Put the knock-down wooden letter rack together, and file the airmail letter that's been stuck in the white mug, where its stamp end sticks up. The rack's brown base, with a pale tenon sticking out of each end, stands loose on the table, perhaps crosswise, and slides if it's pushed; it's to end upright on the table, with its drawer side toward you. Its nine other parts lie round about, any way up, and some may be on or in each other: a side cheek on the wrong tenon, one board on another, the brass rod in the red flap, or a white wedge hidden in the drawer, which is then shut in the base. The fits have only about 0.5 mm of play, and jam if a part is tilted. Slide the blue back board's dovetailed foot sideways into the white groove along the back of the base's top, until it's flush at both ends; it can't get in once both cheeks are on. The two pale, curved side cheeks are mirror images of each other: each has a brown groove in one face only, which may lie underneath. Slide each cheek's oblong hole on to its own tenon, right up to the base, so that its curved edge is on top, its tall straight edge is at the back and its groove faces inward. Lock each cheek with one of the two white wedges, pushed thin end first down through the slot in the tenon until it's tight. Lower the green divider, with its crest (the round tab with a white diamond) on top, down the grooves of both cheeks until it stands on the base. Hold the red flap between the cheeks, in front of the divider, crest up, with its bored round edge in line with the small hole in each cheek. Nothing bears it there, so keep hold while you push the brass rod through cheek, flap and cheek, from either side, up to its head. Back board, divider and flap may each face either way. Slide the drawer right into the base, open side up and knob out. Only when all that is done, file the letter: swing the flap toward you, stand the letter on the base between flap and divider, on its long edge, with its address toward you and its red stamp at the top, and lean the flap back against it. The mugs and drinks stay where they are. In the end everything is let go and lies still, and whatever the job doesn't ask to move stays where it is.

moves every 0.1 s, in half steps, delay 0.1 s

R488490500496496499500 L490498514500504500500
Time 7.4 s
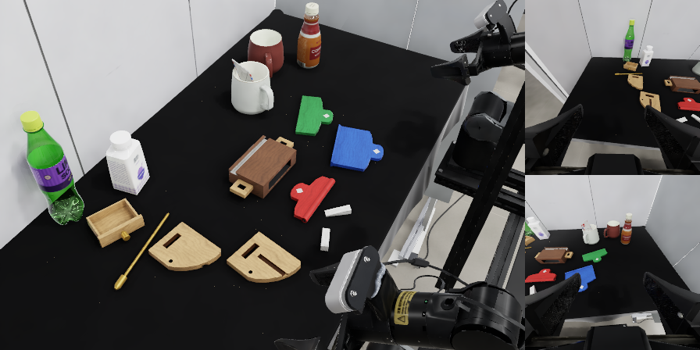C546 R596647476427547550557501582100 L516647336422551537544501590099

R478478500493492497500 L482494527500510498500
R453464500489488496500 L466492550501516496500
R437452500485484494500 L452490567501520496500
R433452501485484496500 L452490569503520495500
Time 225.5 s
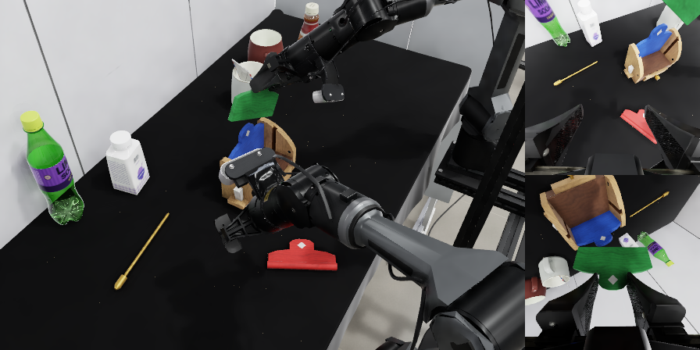C546 R505642443430570511446458427044 L500663385468581549584500555099

R508520485522484488490
R506520489518488489490
R505514495513492494490
R504512497510494496490
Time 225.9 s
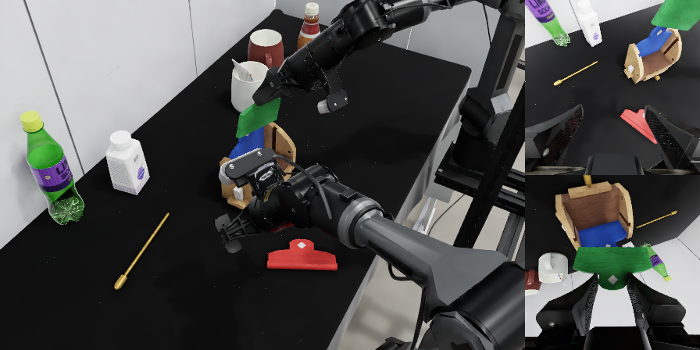C546 R506646441434574514449469420044 L500663385468581549584500555099

R502512498508494497490
R502516498508494497490
R501520496508496497490
R501522496506496497490
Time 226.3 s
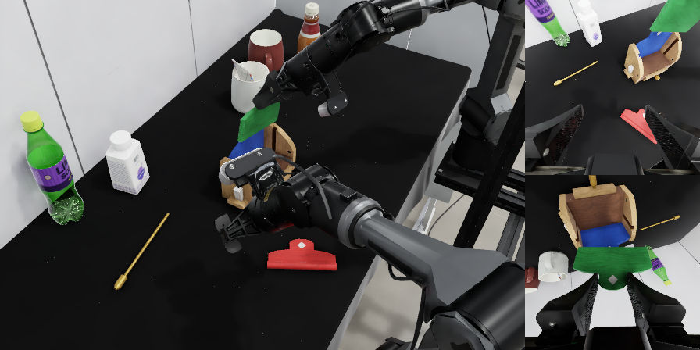C546 R506648441435574515450472418044 L500663385468581549584500555099

R501514496
R501510496
R499506496
R499504496
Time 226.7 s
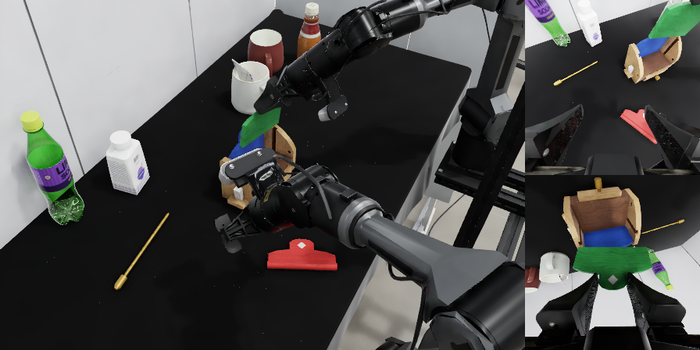C546 R507650441436575516450474418044 L500663385468581549584500555099

R499502496
R499500496
R499500496
R499500496
R499500496
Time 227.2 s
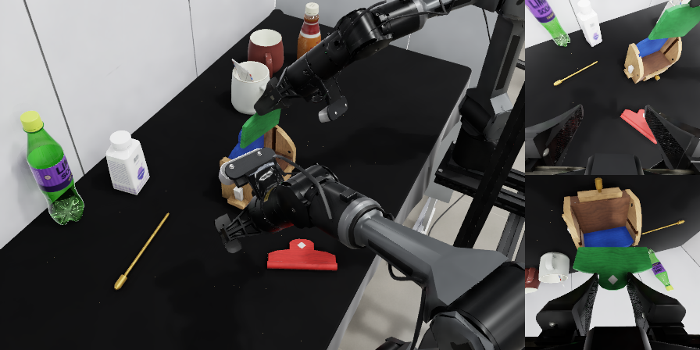C546 R507650441436575515450474417044 L500663385468581549584500555099

R499498496
hold
hold
hold
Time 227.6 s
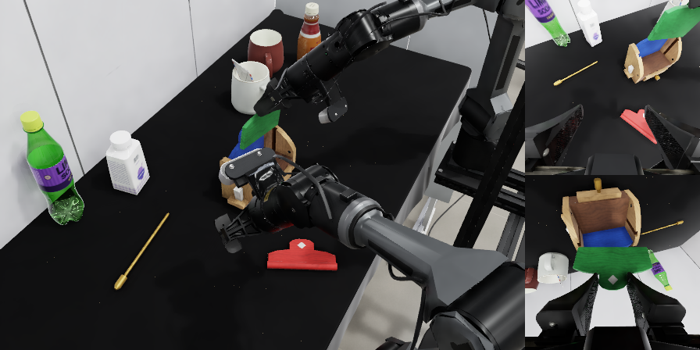C546 R507650441435575515451474417044 L500663385468581549584500555099

hold
R500502500
R498508500
R498512500
R498516500
R498520502
R498522502
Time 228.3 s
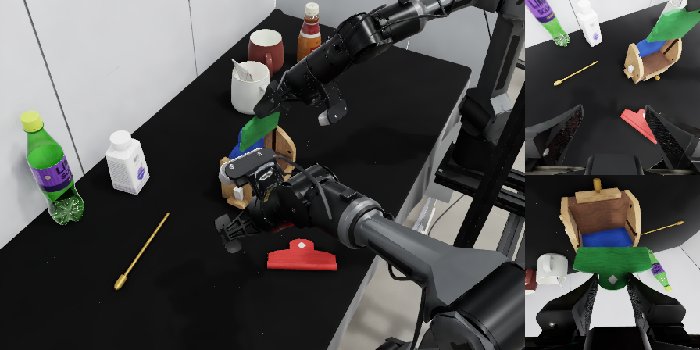C546 R506652441434574515451473417044 L500663385468581549584500555099

R498520502499500496490
R498516502
R498512502
R500510502
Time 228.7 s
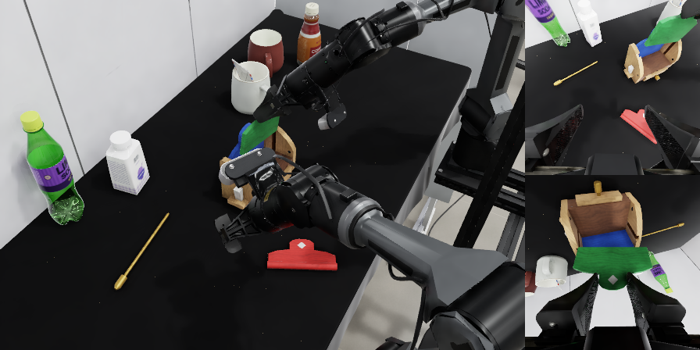C546 R506654440435574514451473417044 L500663385468581549584500555099

R501508504
R499508506500498498490
R499506508500496498490
R497504509500494498490
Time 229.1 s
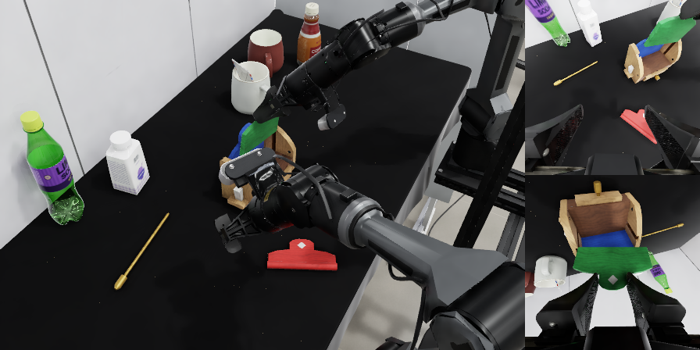C546 R506654440435574513452473416044 L500663385468581549584500555099

R499506506502496498490
R498508500504498497490
R500510498507502495490
R498512500511502492490
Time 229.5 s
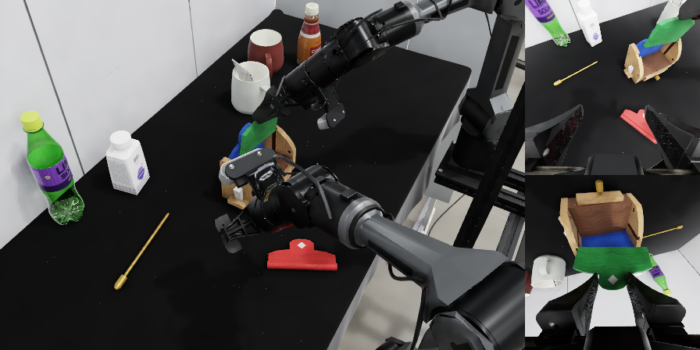C546 R506655441435575513454475415044 L500663385468581549584500555099

R498512500515504491490
R498510502516504489490
R500508502516504489490
R501508504516504489490
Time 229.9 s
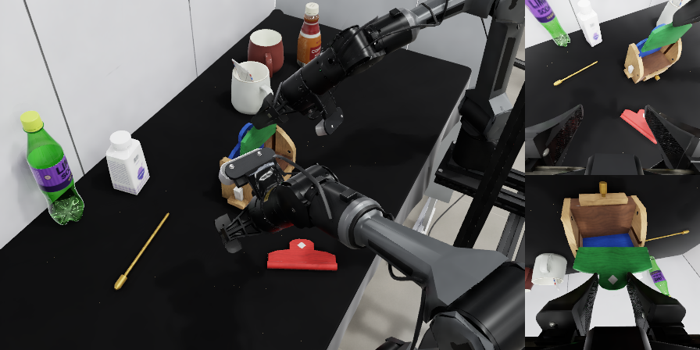C546 R505657440438576519453483414044 L500663385468581549584500555099

R501506504515502491490
R499506504513502492490
R498506502513502492490
R498508500515502491490
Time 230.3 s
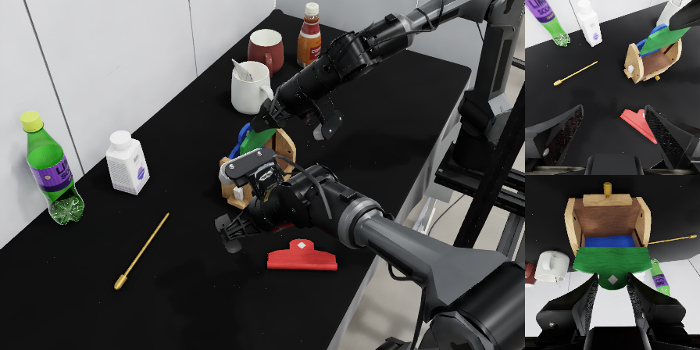C546 R505657439440577523452488413044 L500663385468581549584500555099

R500508500515502491490
R500506502513502492490
R499506506509506492490
R499508506507508495490
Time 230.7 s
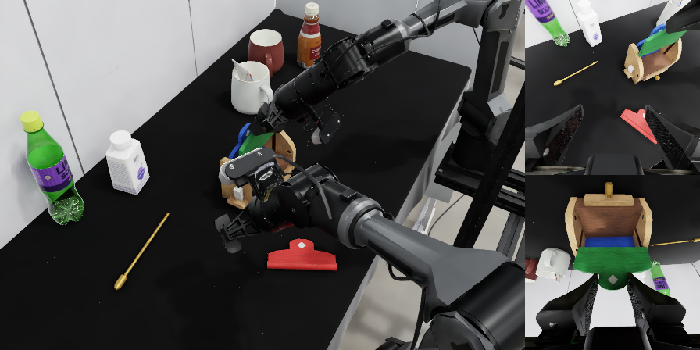C546 R504658438442577527451494413044 L500663385468581549584500555099

R497510509505508495490
R497512509505510495490
R497516509505506493490
R499520506507504493490
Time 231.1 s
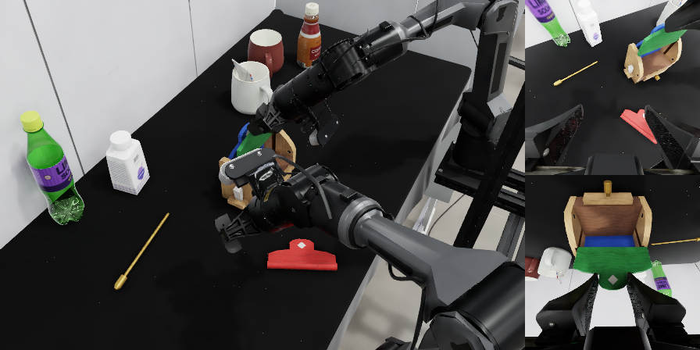C546 R503657437443577530449495414044 L500663385468581549584500555099

R501524506507500493490
R503526506507500493490
R503526506507500491490
R503526506505500491490
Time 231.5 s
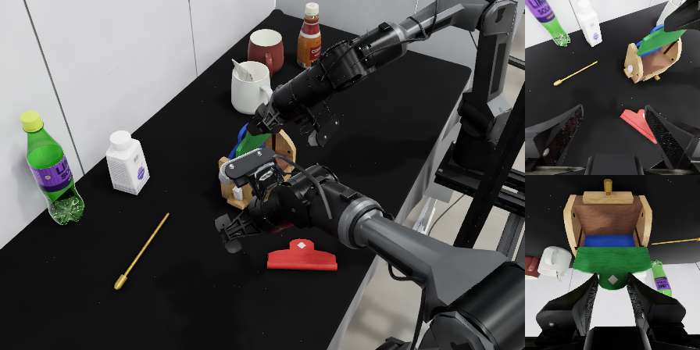C546 R503657437443576530450496414044 L500663385468581549584500555099

R503526508505500491490
R503526508505502491490
R503526506505502491490
R503524506505500493490
R505522505505500493490
R505524505505500493490
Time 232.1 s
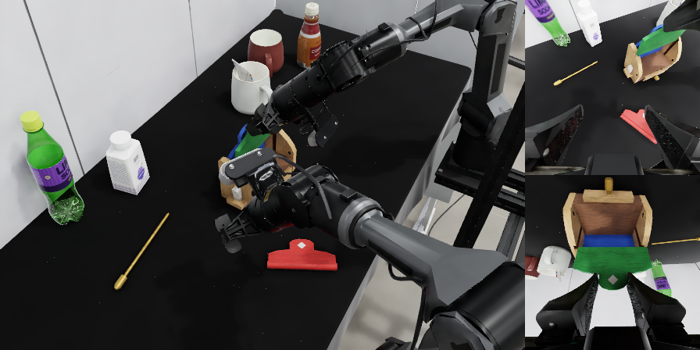C546 R503657437442576530450496414044 L500663385468581549584500555099

R507522505505500493490
R507522505503500493490
R507522505503502493490
R507522505503502493490
R507522505503502493490
R505522503503500493490
R505520503503500493490
R505520503503500493490
R505504503499502496490
R502488502498504500490
R503484508496506501490
R506480511492508501490
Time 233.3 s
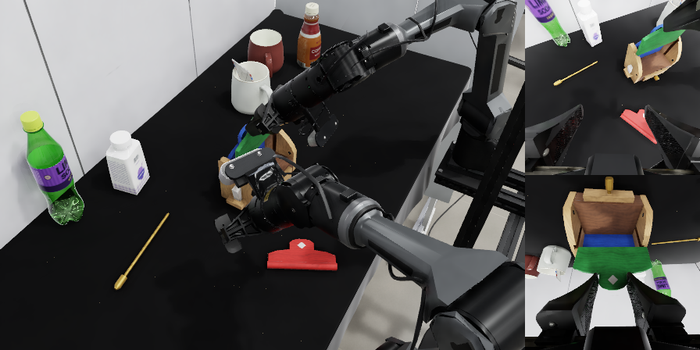C546 R503657437443576531450497414044 L500663385468581549584500555099

R510476513487510504490
R512472514483510507490
R517468515478508512490
R517460517472506517490
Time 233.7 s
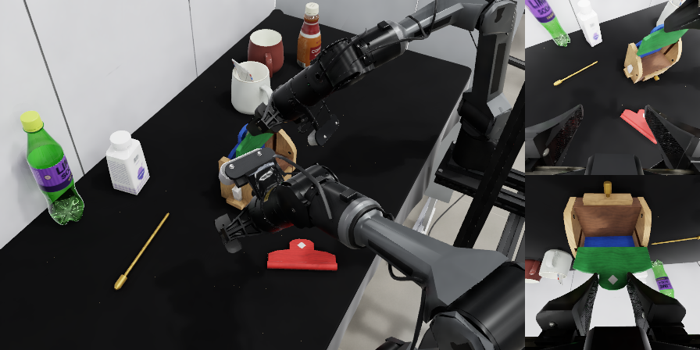C546 R505658438444578528447493416044 L500663385468581549584500555099

R512456514473506519490
R512456510475506518490
R511458506480504515490
R509462505484504513490
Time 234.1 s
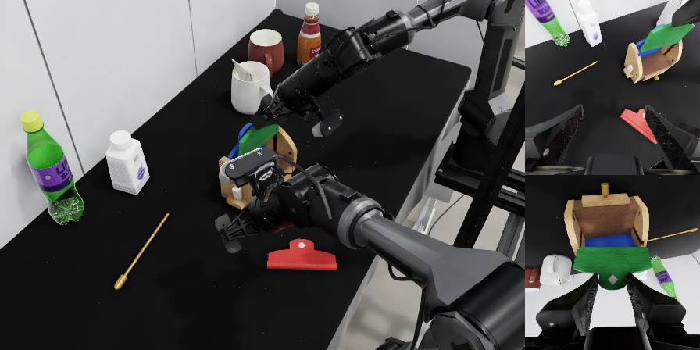C546 R505656440440577521447482417044 L500663385468581549584500555099

R507464505487504510490
R507466503489506510490
R507466503491506510490
R507466503491506508490
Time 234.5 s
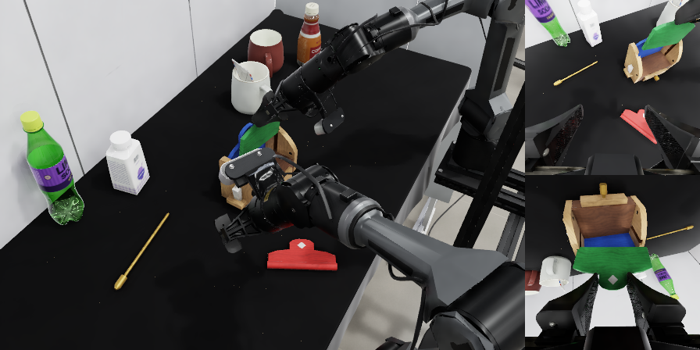C546 R506656440439577519447479418044 L500663385468581549584500555099

R504468501493504507490
R504470501495502507490
R502478500497502505490
R500486500
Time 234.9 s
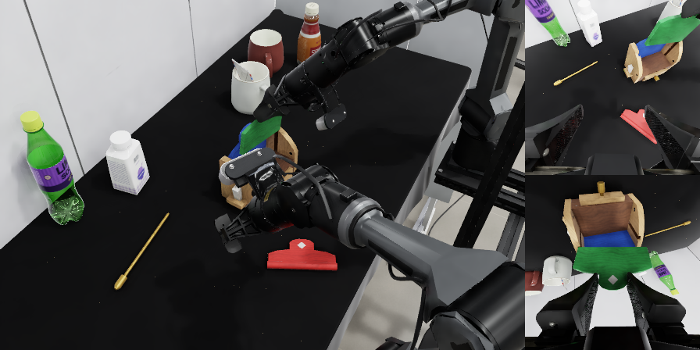C546 R507652441438576518446475419044 L500663385468581549584500555099

R498494500
R496494499
R496494499
R498496498
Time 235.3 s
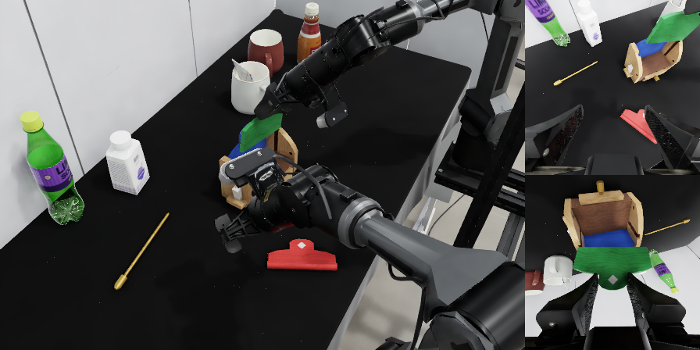C546 R507652441437576518446475420044 L500663385468581549584500555099

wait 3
R500502498
R501502496500500502490
R501508494
R501514494
R501518494
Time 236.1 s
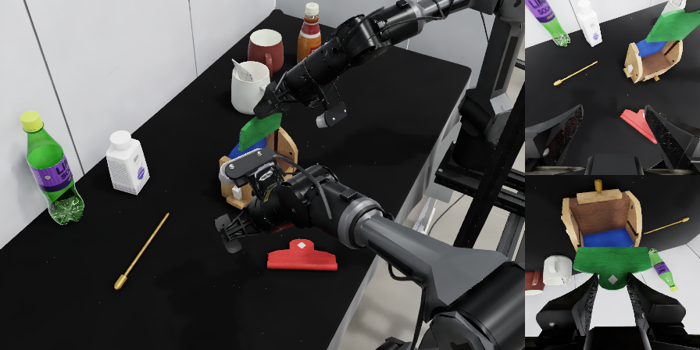C546 R507652441437576519445474420044 L500663385468581549584500555099

R499522494
R497516494
R497514492
R497510494
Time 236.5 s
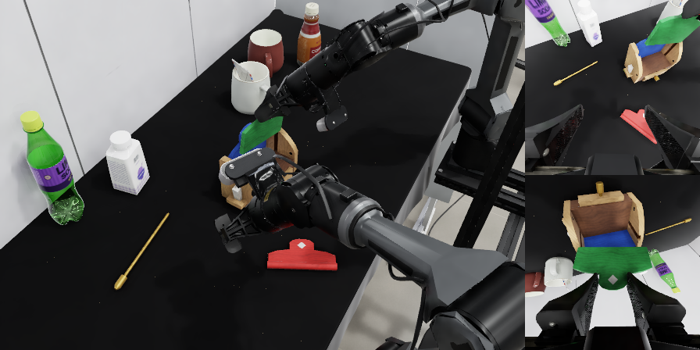C546 R507654441437575519445474420044 L500663385468581549584500555099

R497510496
R496510499500494500490
R496508501500492500490
R496510499500492500490
R496514499502494498490
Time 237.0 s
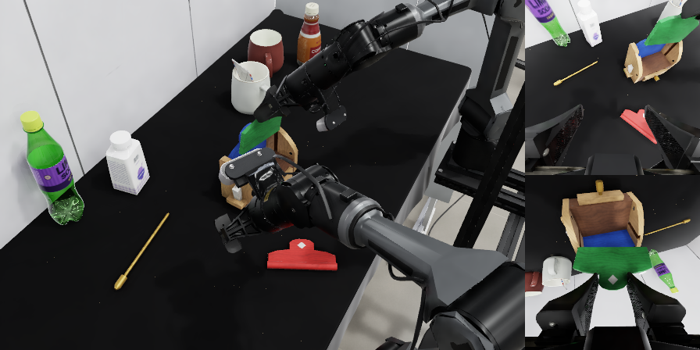C546 R507654441436575518447474419044 L500663385468581549584500555099

R497514494504496497490
R496516490508498497490
R494518491513498492490
R495520493518500489490
